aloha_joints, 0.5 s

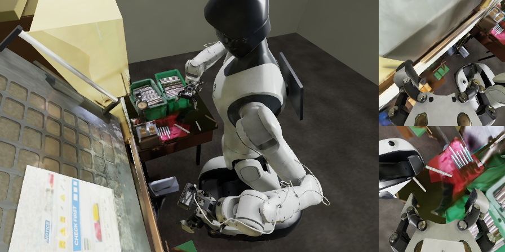R joints -159 -12 139 -131 -43 -33 33, 268 -262 146, 24 47 -85, 95 -30 11, 120. L joints 123 -65 -163 -128 -2 -40 -80, 250 453 332, 74 -30 -60, -36 -93 2, 120. Camera 236 759 1080, 0 -68 -74, -100 0 0
[2.155, -1.134, -2.842, -2.243, -0.027, -0.701, -1.394, 1.00, -2.773, -0.209, 2.429, -2.291, -0.751, -0.569, 0.583, 1.00]

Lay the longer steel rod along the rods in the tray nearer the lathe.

[2.155, -1.134, -2.842, -2.243, -0.027, -0.701, -1.394, 1.00, -2.903, 0.041, 2.509, -2.142, -0.965, -0.664, 0.379, 1.00]
